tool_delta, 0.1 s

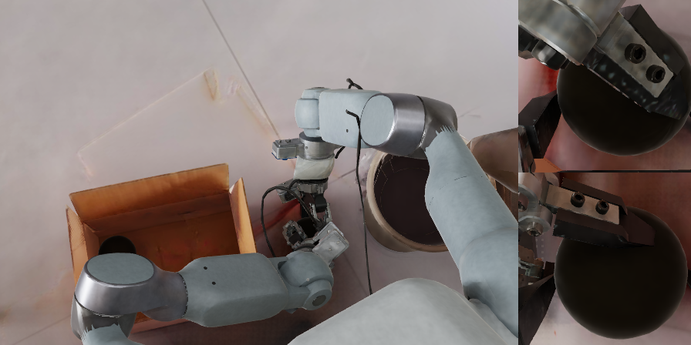R 116 1404 215, 0 63 -78, -25 75 61, 101. L 110 1403 216, 10 92 39, 69 22 -69, 87. Camera 1446, 0 97 25, 100 0 0

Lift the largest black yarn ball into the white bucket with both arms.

R501499500501500500460 L500500500500500500460
